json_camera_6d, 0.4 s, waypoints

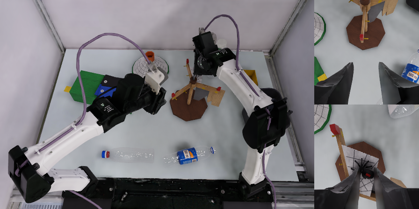R 179 -142 978, 3 -18 98, 100 4 -2, 23. L 11 -27 835, 66 -31 68, 68 63 -38, 36. Camera 983, -1 -51 -86
{"right": {"position": [0.179, -0.142, 0.978], "rotation": [0.036, -0.983, -0.181, 0.999, 0.040, -0.019], "gripper": 0.023}, "left": {"position": [0.011, -0.027, 0.835], "rotation": [0.312, -0.715, -0.626, 0.682, 0.627, -0.376], "gripper": 0.036}}

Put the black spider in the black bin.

{"right": {"position": [0.182, -0.153, 0.946], "rotation": [0.031, -0.988, -0.149, 0.999, 0.036, -0.029], "gripper": 0.000}, "left": {"position": [0.011, -0.027, 0.835], "rotation": [0.313, -0.715, -0.625, 0.682, 0.627, -0.376], "gripper": 0.035}}
